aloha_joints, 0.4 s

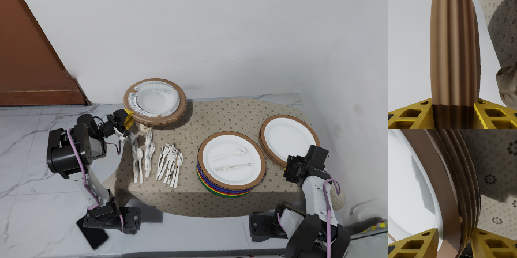R joints -22 56 24 -28 -12 81, 228 -366 69, 54 1 -84, -83 18 -53, 28. L joints 20 104 30 63 66 99, 381 288 138, 69 -72 -8, -7 4 -100, 29. Camera -159 19 965, 51 1 -86, 5 -100 2
[0.344, 1.820, 0.529, 1.094, 1.145, 1.731, 0.31, -0.390, 0.974, 0.426, -0.487, -0.217, 1.418, 0.30]

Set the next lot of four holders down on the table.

[0.344, 1.820, 0.529, 1.094, 1.145, 1.731, 0.00, -0.408, 1.026, 0.341, -0.324, -0.205, 1.424, 0.00]
